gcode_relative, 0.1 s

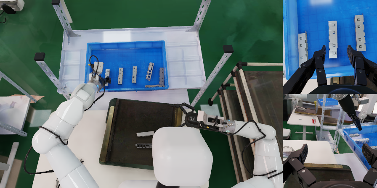R 392 -64 539, 22 97 -9, 96 -20 18, 99. L 682 300 443, 70 1 -71, -5 -100 -7, 43. Camera 59 58 1363, 48 1 -88, 1 -100 -1

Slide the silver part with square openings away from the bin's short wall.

T2 G91 G1 X-0.2 Y-0.1 Z-1.5 A0.0 B0.0 C0.0 S44.2
